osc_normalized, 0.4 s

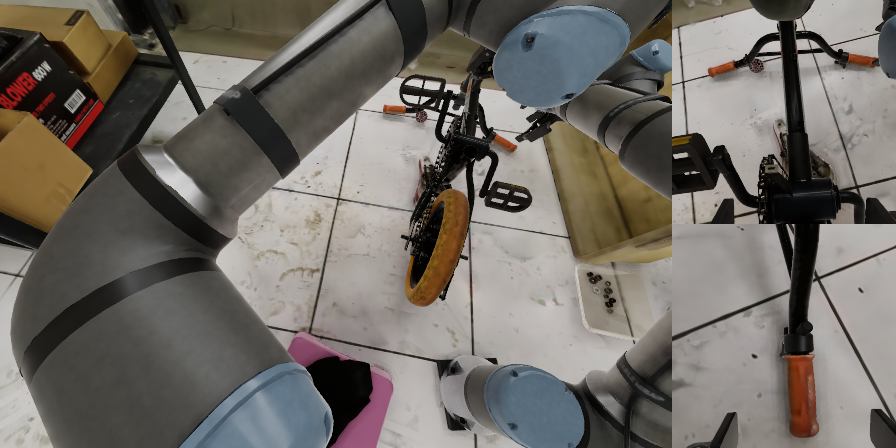R 703 -622 104, 29 23 -93, 80 -60 10, 87. L 486 -314 410, 42 -11 -90, -43 -90 -9, 86. Camera 76 -9 741, 44 -3 -90, -3 -100 2

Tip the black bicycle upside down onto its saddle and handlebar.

[-0.005, 0.003, 0.010, 0.000, 0.000, 0.000, -0.99, -0.107, 0.291, 0.114, -0.064, 0.115, -0.018, -1.00]
